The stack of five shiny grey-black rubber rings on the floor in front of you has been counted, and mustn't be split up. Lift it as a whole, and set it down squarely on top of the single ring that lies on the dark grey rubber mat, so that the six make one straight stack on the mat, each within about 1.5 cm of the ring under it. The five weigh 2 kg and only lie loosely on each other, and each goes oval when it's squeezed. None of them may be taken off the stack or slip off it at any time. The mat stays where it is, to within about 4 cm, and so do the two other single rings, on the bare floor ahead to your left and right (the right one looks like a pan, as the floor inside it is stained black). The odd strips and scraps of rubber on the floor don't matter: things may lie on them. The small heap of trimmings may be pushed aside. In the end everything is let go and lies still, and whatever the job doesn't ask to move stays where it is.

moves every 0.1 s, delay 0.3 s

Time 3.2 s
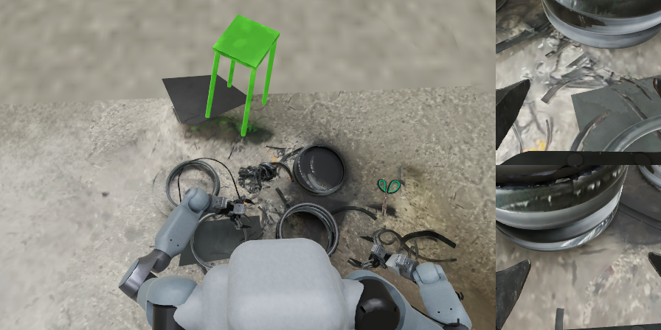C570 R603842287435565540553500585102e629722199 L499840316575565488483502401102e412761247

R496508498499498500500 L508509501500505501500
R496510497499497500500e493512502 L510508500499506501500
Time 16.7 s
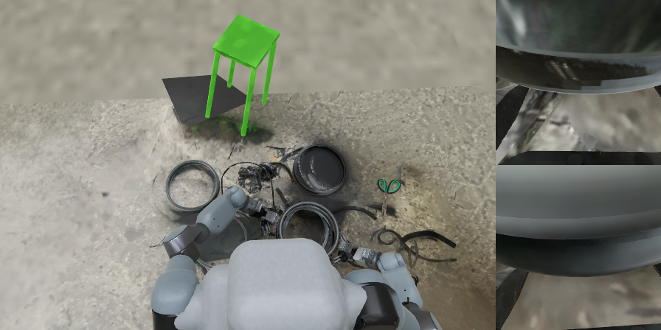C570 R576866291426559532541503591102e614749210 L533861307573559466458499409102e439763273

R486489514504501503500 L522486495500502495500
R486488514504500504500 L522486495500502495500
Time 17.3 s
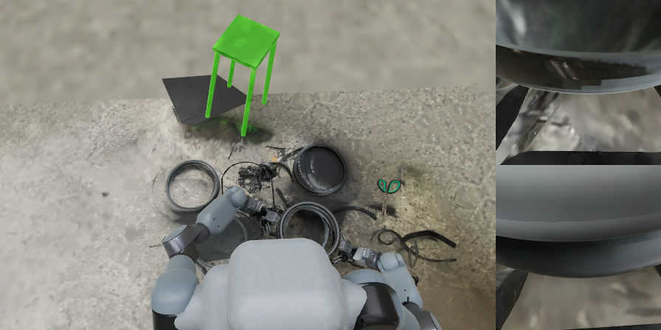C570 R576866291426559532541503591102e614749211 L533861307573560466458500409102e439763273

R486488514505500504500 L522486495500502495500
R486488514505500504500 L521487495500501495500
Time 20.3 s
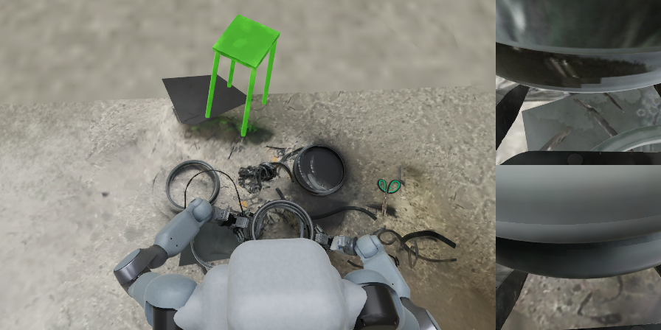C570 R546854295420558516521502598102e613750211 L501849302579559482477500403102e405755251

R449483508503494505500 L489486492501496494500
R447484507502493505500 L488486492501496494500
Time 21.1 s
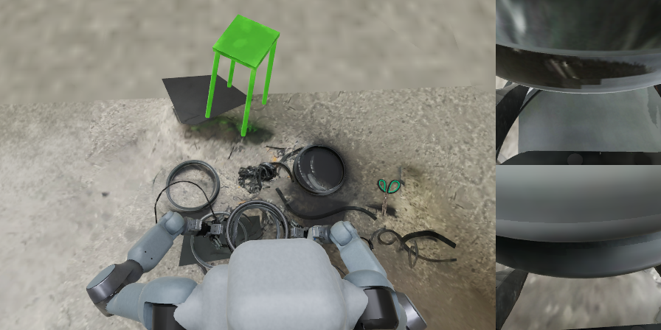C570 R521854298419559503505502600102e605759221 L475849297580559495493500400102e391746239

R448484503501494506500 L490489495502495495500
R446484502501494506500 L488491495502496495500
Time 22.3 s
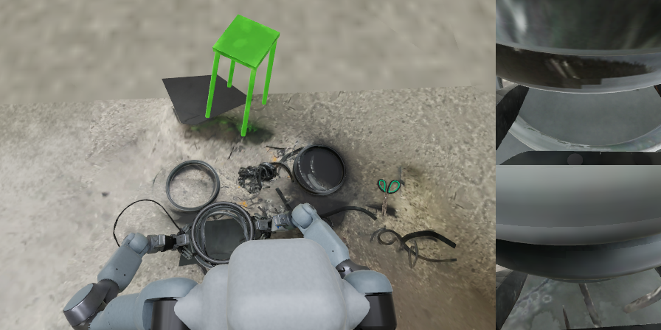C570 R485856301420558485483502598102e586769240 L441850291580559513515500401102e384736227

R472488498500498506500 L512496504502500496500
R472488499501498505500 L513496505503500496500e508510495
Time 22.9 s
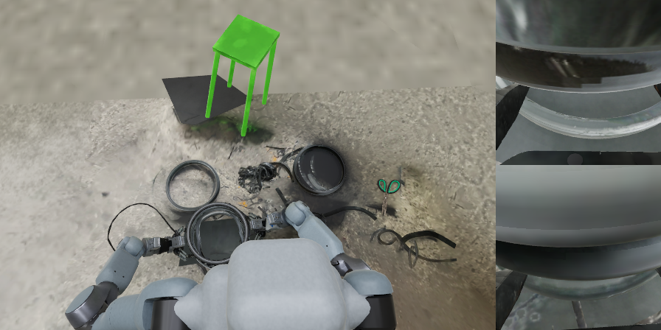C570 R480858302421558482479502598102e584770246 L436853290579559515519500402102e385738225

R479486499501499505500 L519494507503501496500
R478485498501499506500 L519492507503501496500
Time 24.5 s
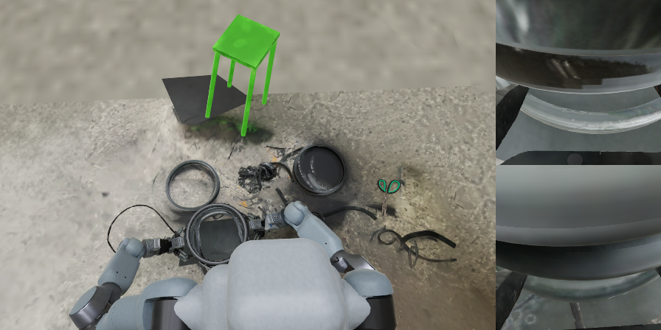C570 R479860302421558482479502598102e584769248 L436855290579559516519501402102e387740225

R479483498500499506500 L519490506503501495500
R479483499500499506500 L519490506503502495500
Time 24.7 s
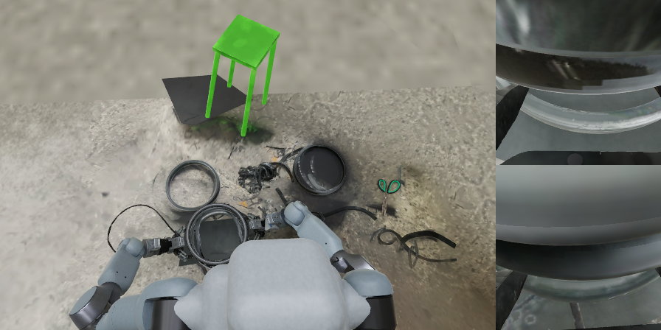C570 R479860302421558482479502598102e584769248 L436855290579559516519500402102e387740225

R479483499501499506500 L518491506503502496500
R478484498501500505500 L518491506503501496500
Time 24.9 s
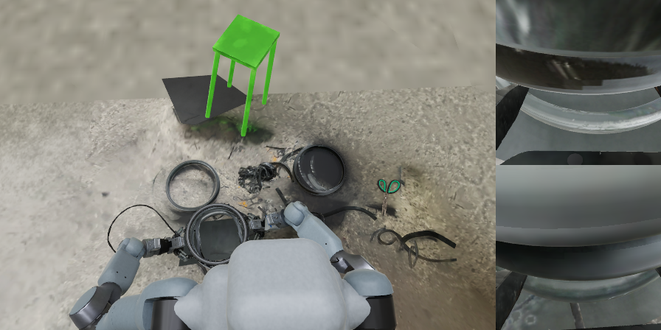C570 R479860302421558482479502598102e584769248 L436855290579559516519500402102e387740225

R478484498501500505500 L518491506503501496500
R479483498500499505500 L518491506502501496500
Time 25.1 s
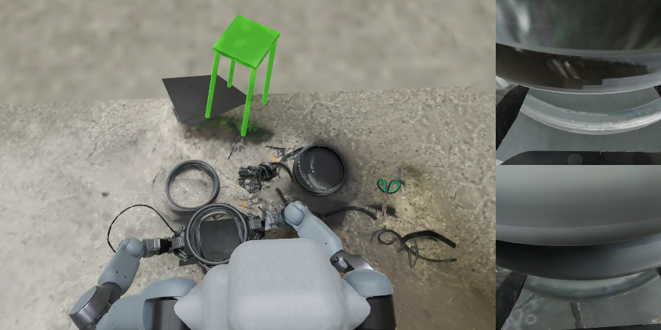C570 R479860302421558482479502598102e584769248 L436855290579559516519500402102e387740225

R479483498500499506500 L518491506502501496500
R478483498501499506500 L518491506503501496500
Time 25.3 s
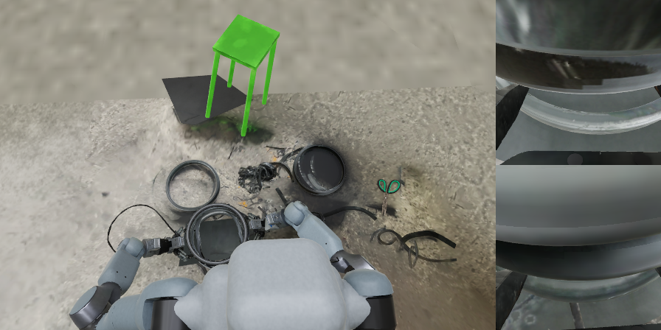C570 R479860302421558482479502598102e584769248 L436855290579559516519501402102e387740225

R478484498501499505500 L518491506503501496500
R478484498501500505500 L518490506503501496500
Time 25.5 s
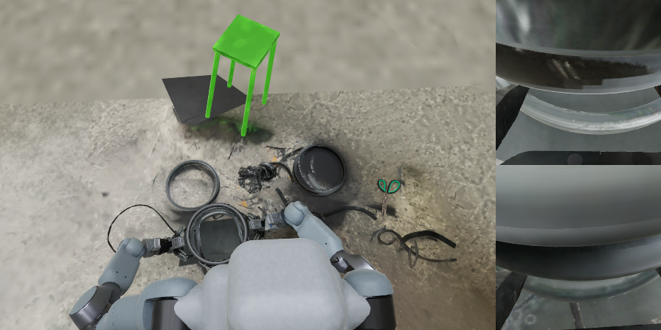C570 R479860302421558482479502598102e584769248 L436855290579559516519500402102e387740225

R478484498500500505500 L518490506503501495500
R478483498500499506500 L518491506503502495500
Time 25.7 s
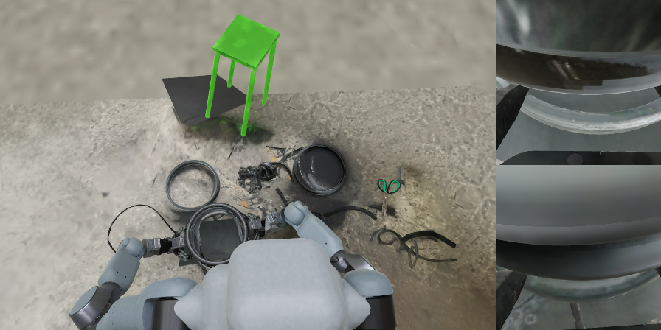C570 R479860302421558482479502598102e584769248 L436855290579559516519500402102e387740225

R478483498501499506500 L518491506503502496500
R478483498501499506500 L518491506503501496500
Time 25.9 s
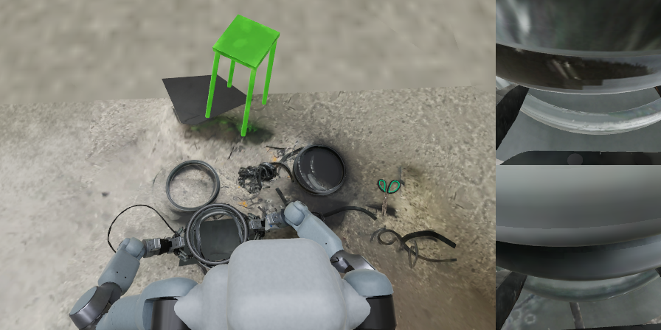C570 R479860302421558482479502598102e584769248 L436855290579559516519500402102e387740225

R479483498500499505500 L518491506502501496500
R479483498500500505500 L518491506502501496500
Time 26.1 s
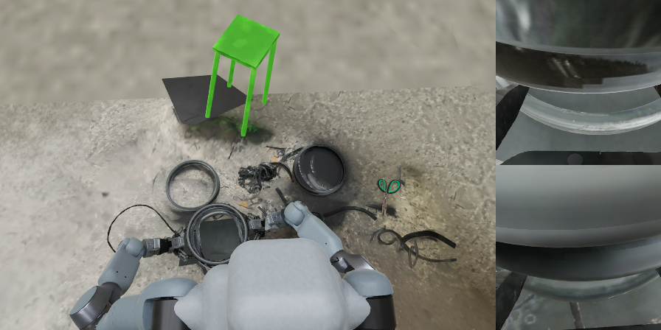C570 R479860302421558482479502598102e584769248 L436855290580559516519500402102e387740225

R478483498501500505500 L518491506503501496500
R478483498501499506500 L518491506503501496500
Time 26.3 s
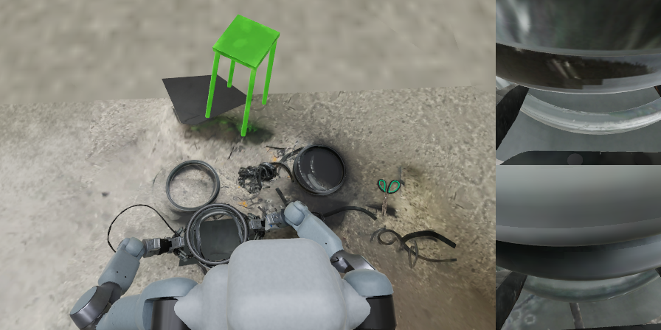C570 R479860302421558482479502598102e584769248 L436855290579559516519501402102e387740225

R479483498501499506500 L518490505503501496500
R479483498500499506500 L519490505503501496500
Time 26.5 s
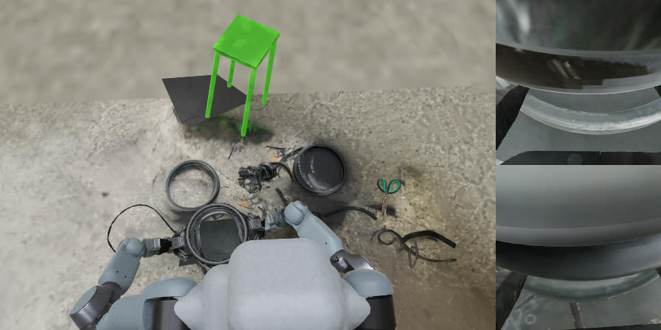C570 R479860302421558482479502598102e584769248 L436855290579559516519500402102e387740225

R479483498500499505500 L519491505503502496500
R479483498500500505500 L518491506502502495500
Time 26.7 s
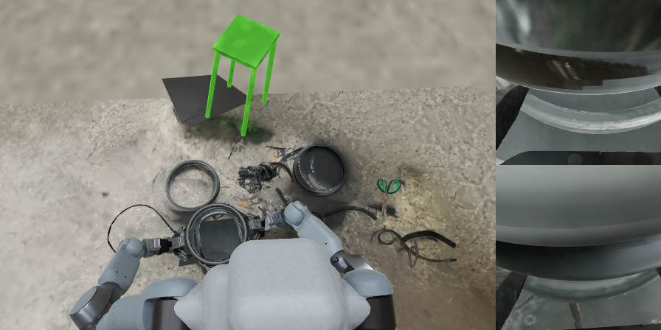C570 R479860302421558482479502598102e584769248 L436855290579559516519500402102e387740225

R479483498501500505500 L518491506502501495500
R479483498501499506500 L518491506503501496500
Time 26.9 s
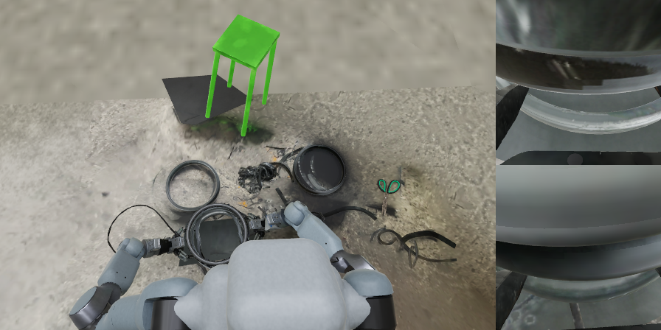C570 R479860302421558482479502598102e584769248 L436855290579559516519501402102e387740225

R479483498501499506500 L519492505503501496500
R479483498500499506500 L519491505503501496500
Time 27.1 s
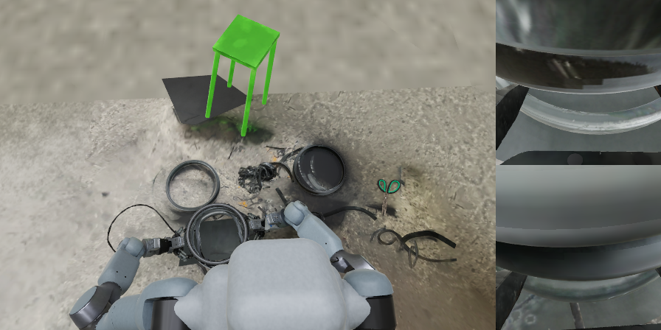C570 R479860302421558482479502598102e584769248 L436855290580559515519500402102e387740225

R479483498500499505500 L519491506503501496500
R479484499500500505500 L519491506503501496500
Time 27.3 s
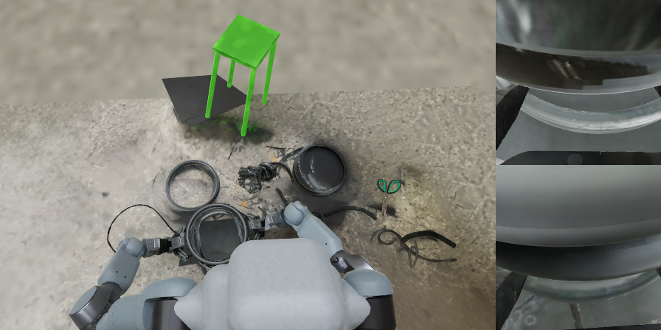C570 R479860302421558482479502598102e584769248 L436855290579559516519500402102e387740225

R479484498501500505500 L518490506503501496500
R479483498501499506500 L518490506503501496500
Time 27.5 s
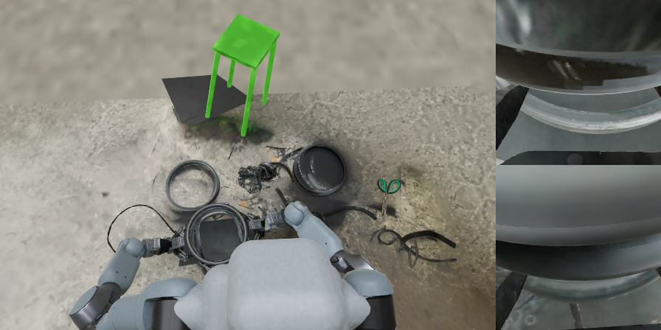C570 R479860302421558482479502598102e584769248 L436855290579559516519500402102e387740225

R478483498501499506500 L518490506502501496500
R479483498500499505500 L518491506502501495500
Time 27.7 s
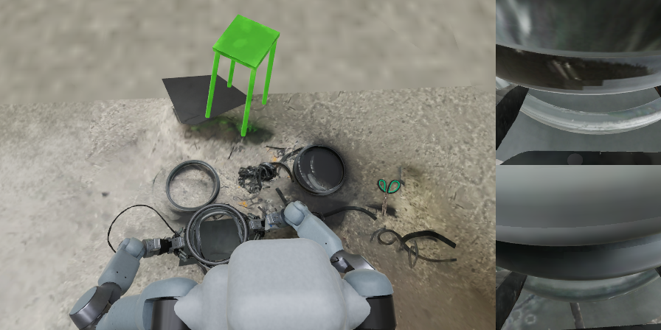C570 R479860302421558482479502598102e584769248 L436855290579559516519501402102e387740225

R479483498500500505500 L518491506503502495500
R479483499501500506500 L518492506503501496500
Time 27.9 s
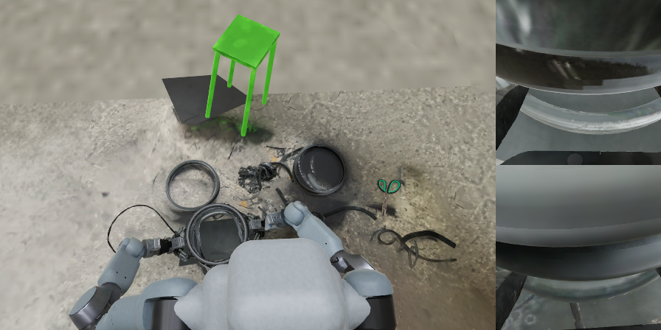C570 R479860302421558482479502598102e584769248 L436855290579559516519501402102e387740225

R478483499501499506500 L518491506503501496500
R479483499501499506500 L518491506503501496500
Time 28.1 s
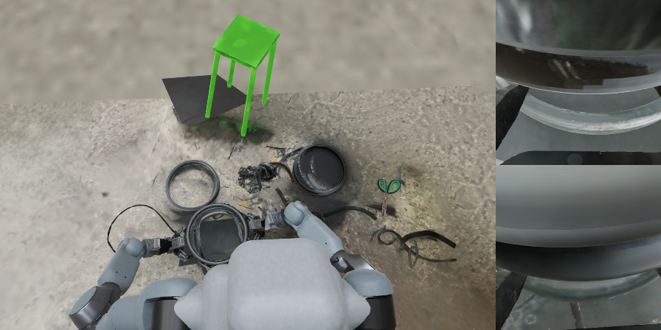C570 R479860302421558482479502598102e584769248 L436855290579559516519500402102e387740225

R479483498500499505500 L518491506503501496500
R479483498500500505500 L518491506503501496500
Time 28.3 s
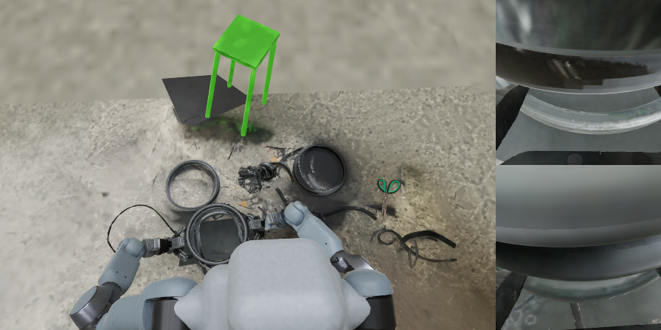C570 R479860302421558482479502598102e584769248 L436855290579559516519500402102e387740225

R478483495500500505500 L517491503503501496500
R476482492501499506500 L515491501503501496500
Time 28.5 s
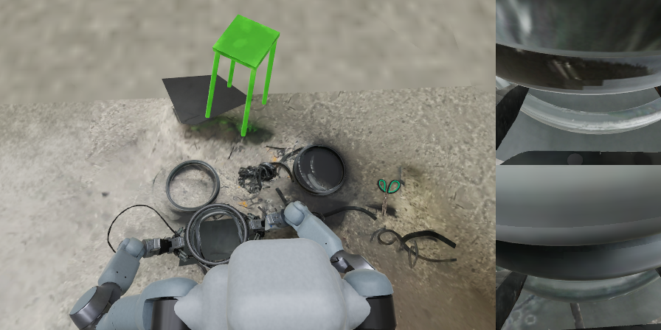C570 R479860302421558482479502598102e584769248 L436855290579559516519500402102e387740225

R477485493501499506500 L515493501502502496500
R479488496501499505500 L515495503502502496500
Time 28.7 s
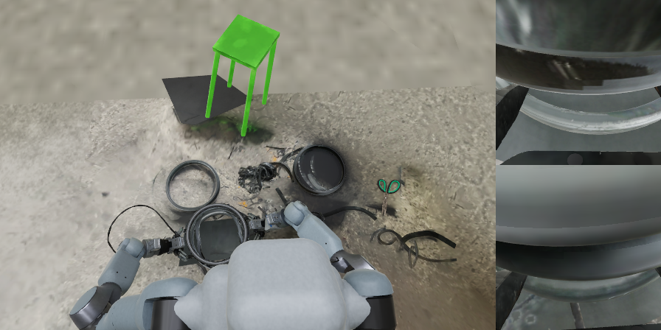C570 R479860302421558482479502598102e584769248 L436855290579559516519500402102e387740225

R485491498501500504500e502499506 L511497503502501498500
R491493499501500502500e505498507 L507498500501501499500e505505494
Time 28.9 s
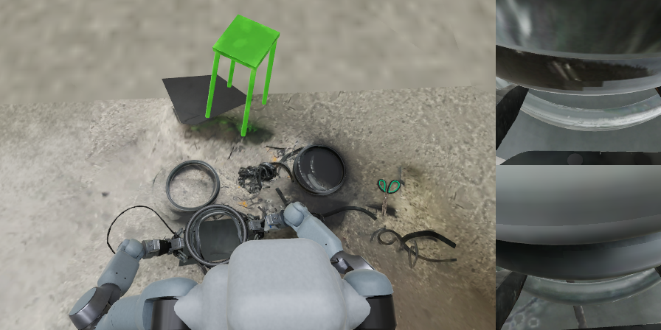C570 R479860301421558482479502598102e584769247 L436855289579559516519500402102e387740225

R500497500500500500500 L500499497500501500500e504503493
R508499502500500498500 L493500495499500501500
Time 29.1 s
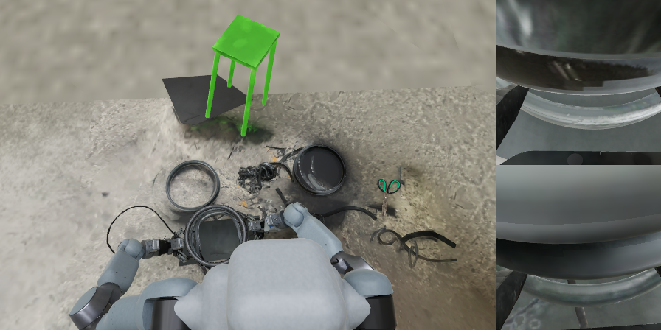C570 R478860301420558482479502598102e585769248 L435855289579559515519500402102e387740225

R506495501 L496496496
R501491501 L500492498
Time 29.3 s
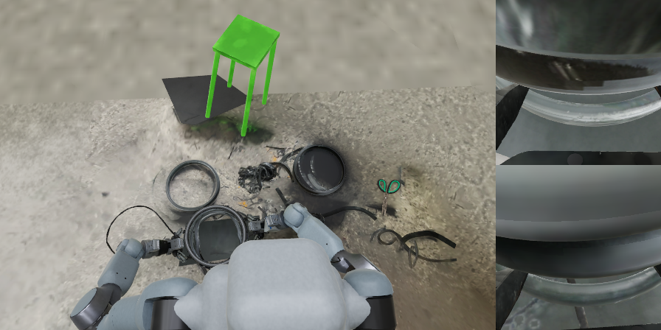C570 R479860301421558482479502598102e586769249 L435856288579560515518501402102e388740224

R497485500 L504486500
R496480499 L505483500
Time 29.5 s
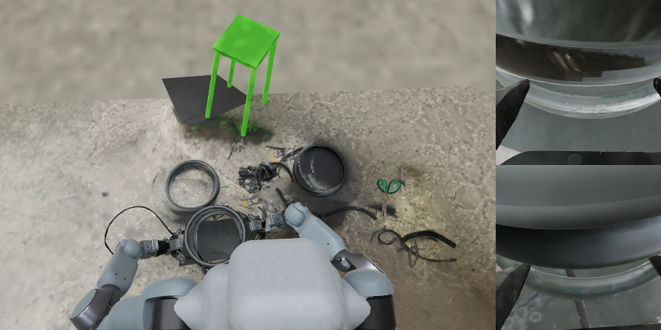C570 R480860301421559482479502598102e587768249 L433856288578561515519500402102e388740223

R495480500501500502500 L505483501
R494482500 L505485501502500498500e499495491
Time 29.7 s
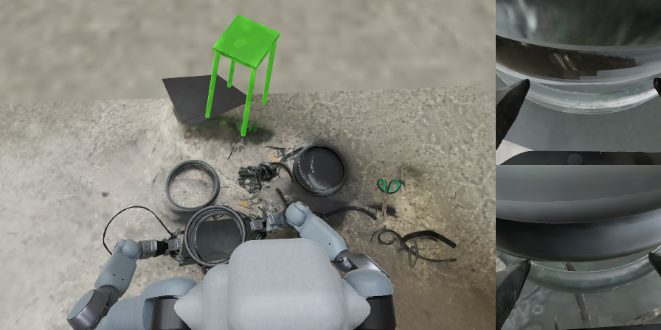C570 R481859301422560482479502598102e589768249 L432854287578561515519500402102e386738223

R495485501 L503488502e501499492
R497486502500499503500 L502491502
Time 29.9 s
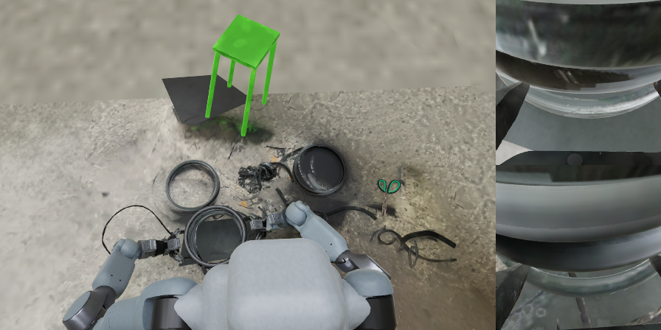C570 R481856301422560482479502598102e590767248 L432851287578561514519500402102e385736222

R498487502500500503500 L500492502
R499488503 L499492502
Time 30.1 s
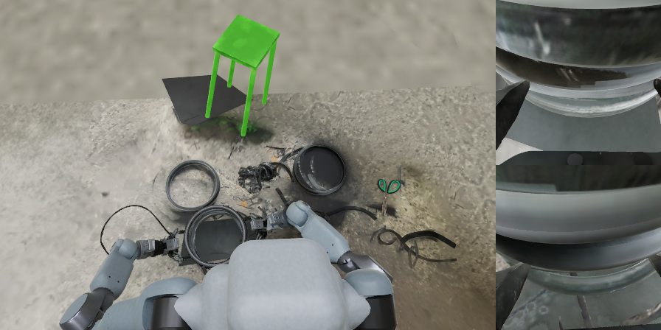C570 R482855301423561482479502598102e591767247 L432849287578561515519500402102e384735220

R504492503 L494495500501500500500
R508497503500500501500 L491497498
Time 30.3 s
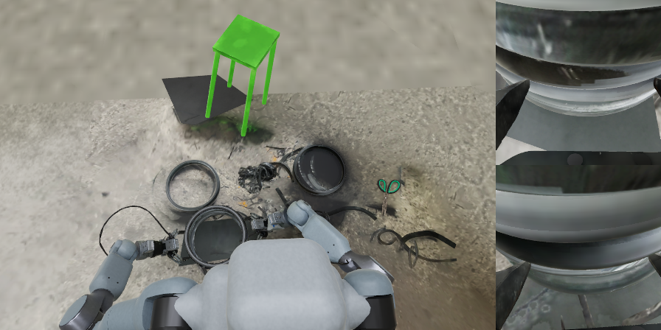C570 R483854301422560482479502598102e592767247 L431849286578561515519500402102e384735220

R514497504 L486497494499500501500e501499495
R518496504500500498500 L482496493e500498494
